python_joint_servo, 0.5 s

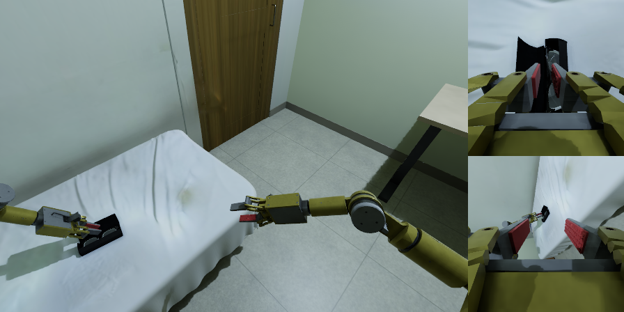R joints -76 74 -140 108 53 -46 -126, 448 -12 278, 20 88 -43, -4 -43 -90, 57. L joints -106 -59 94 -63 -63 70 75, 511 561 59, 29 -44 -85, -83 -56 0, 18. Torso joints 134. Base. Camera 59 0 888, 73 0 -68, 0 -100 0
right.servo_j([-1.321, 1.284, -2.435, 1.885, 0.917, -0.801, -2.204])
right.gripper.move(0.057)
left.servo_j([-1.853, -1.025, 1.638, -1.094, -1.091, 1.226, 1.309])
left.gripper.move(0.018)
torso.move(0.134)
base.move(0.000, 0.000, 0.000)

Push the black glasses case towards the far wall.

right.gripper.move(0.059)
left.servo_j([-1.858, -1.029, 1.635, -1.109, -1.058, 1.203, 1.199])
left.gripper.move(0.027)
